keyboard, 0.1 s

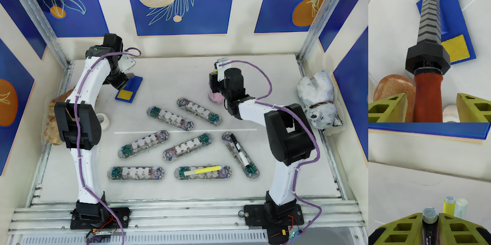R 113 802 693, -28 33 90, 96 0 29, 14. L -296 803 668, -18 91 38, 74 37 -55, 45. Camera 956, -2 86 50, 100 2 0

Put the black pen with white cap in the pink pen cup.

R> x14
